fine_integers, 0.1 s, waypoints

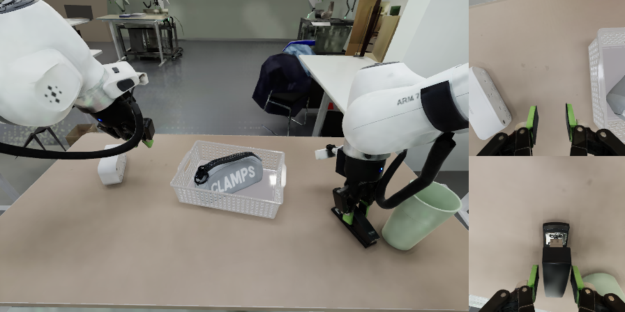R 355 -294 38, -24 -10 -97, 37 -93 0, 41. L 505 255 141, 37 -17 -91, -19 -98 11, 36. Camera 21 9 484, 78 -1 -62, 1 -100 2
35541,-29434,3789,30100,5803,-3967,4127,50502,25457,14120,29274,-2534,5971,3564

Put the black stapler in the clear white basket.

35516,-29428,3735,30105,5803,-3955,88,50390,25444,14117,29251,-2554,5996,3558
